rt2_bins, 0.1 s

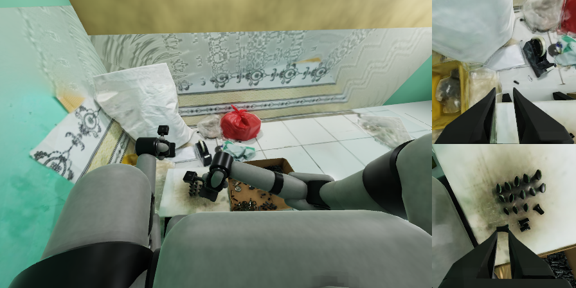R 319 92 160, 6 23 -97, 96 -29 -1, 19. L 515 284 216, 61 2 -79, 2 -100 -1, 30. Base. Camera 65 59 732, 69 -1 -72, -1 -100 0

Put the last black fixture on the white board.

0 130 128 126 129 126 127 255 128 128 128 128 128 128 172 128 128 128
